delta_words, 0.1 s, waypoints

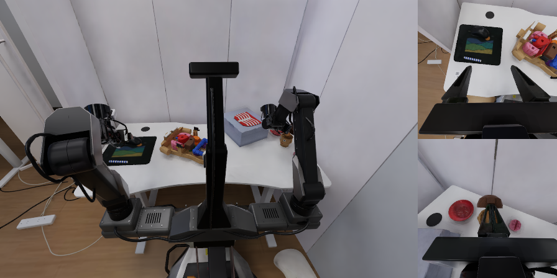R 449 535 820, 83 36 42, 46 -2 -89, 0. L -373 449 592, -13 66 74, 98 -1 18, 81. Camera 673, 0 61 80, 100 0 0

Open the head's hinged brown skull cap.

R right 15 up 10 away 9 tipaway 1 cw 1 L left 1 tipaway 0 open 1
